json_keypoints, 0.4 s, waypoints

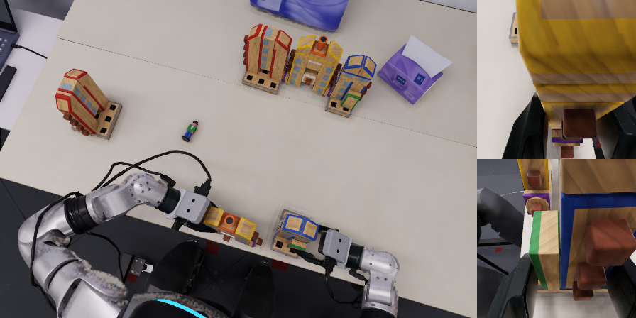R 249 -115 53, -7 90 -43, 100 7 0, 47. L 201 61 98, 5 -82 -58, -100 -6 0, 31. Camera 137 -22 857, 26 12 -96, 43 -90 0
{"right": {"points": [257.3, -222.9, 104.0, 215.5, -117.0, 53.1, 282.7, -112.1, 52.8]}, "left": {"points": [195.2, 158.7, 166.8, 175.7, 59.1, 97.8, 226.9, 62.3, 97.8]}}

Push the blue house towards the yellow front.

{"right": {"points": [256.0, -223.3, 95.0, 234.7, -115.5, 45.3, 258.3, -113.8, 44.7]}, "left": {"points": [195.1, 158.8, 166.8, 191.2, 60.2, 97.8, 211.2, 61.5, 97.8]}}
